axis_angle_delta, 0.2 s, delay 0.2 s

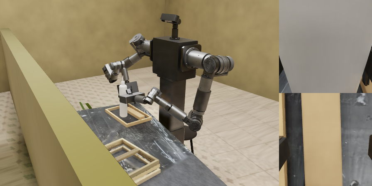R 239 -188 84, -1 36 -93, 100 1 -1, 59. L 344 -118 190, 1 -98 -19, -100 -1 -1, 54. Camera 1248 1417 859, -53 -78 -34, -83 56 0

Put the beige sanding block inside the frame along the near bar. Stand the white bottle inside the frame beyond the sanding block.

right position: 2.0 -7.8 2.1; rotation: -0.16 -0.53 -0.83 0.6; gripper: 5.8
left position: -1.9 -1.3 -3.0; rotation: -0.78 0.62 -0.13 0.9; gripper: 4.5
